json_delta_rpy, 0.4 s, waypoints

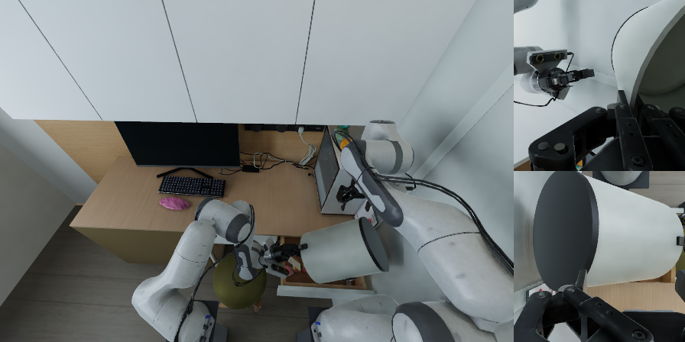R 337 -339 421, -32 0 -95, 0 100 0, 87. L 279 -187 182, 1 -74 68, 0 -68 -74, 9. Camera -79 2 1111, 66 5 -75, 5 -100 -2

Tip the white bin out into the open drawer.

{"right": {"position": {"x": 0.3, "y": 0.6, "z": -0.3}, "rotation": {"roll": 0.2, "pitch": 0.2, "yaw": -0.2}}, "left": {"position": {"x": -1.0, "y": 20.0, "z": 70.0}, "rotation": {"roll": 20.2, "pitch": -0.1, "yaw": -0.7}, "grip": 0.00}}
